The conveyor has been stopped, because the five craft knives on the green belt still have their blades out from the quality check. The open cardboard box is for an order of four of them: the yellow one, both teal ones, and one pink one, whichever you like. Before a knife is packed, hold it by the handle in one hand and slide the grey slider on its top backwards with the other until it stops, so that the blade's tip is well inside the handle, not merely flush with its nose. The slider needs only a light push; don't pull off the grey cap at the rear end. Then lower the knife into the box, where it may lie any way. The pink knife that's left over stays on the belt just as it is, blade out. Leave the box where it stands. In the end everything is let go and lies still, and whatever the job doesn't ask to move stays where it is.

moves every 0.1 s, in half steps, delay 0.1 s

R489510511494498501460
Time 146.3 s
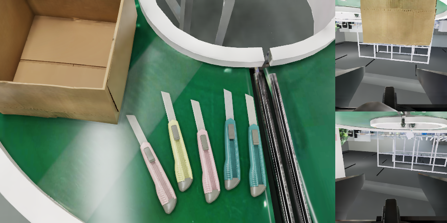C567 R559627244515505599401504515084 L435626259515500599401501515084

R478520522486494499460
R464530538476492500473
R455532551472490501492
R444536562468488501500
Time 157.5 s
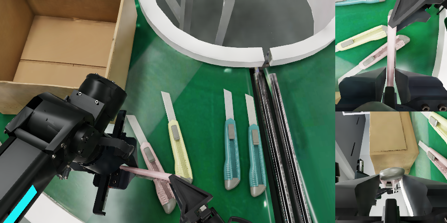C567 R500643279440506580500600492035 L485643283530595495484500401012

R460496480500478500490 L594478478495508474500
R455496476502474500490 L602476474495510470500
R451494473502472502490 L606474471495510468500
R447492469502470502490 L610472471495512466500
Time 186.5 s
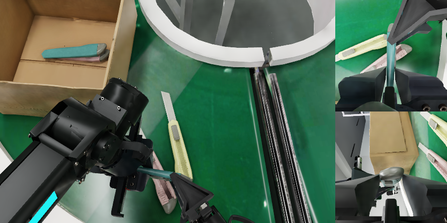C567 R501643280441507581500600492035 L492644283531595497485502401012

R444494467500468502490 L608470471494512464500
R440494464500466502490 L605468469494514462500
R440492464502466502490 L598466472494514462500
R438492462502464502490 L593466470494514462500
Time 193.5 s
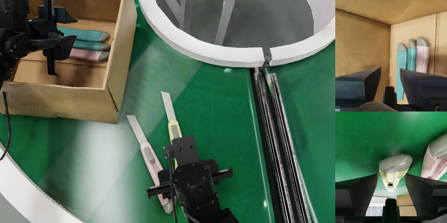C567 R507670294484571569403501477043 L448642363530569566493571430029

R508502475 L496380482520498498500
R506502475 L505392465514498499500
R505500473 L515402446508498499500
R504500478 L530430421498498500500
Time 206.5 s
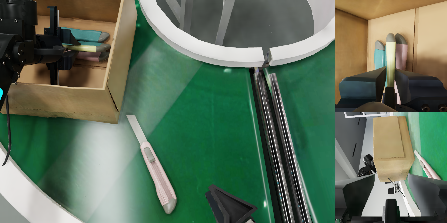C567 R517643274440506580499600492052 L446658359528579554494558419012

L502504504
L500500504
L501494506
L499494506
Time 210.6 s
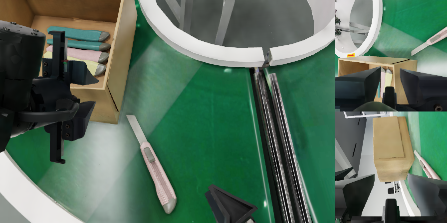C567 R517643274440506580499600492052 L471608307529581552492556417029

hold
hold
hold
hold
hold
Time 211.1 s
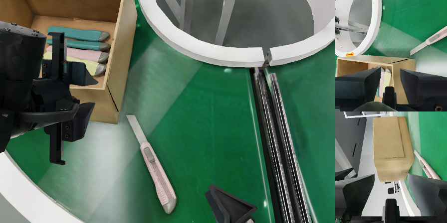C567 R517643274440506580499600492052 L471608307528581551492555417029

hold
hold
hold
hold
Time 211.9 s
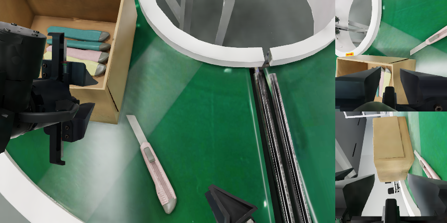C567 R517643274440506580499600492052 L471608307528581551492555417029

hold
hold
hold
hold
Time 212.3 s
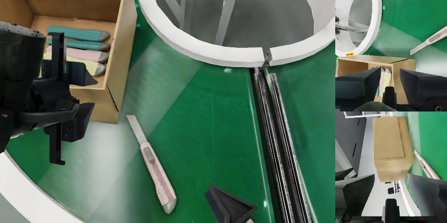C567 R517643274440506580499600492052 L471608307528581551492555417029

done
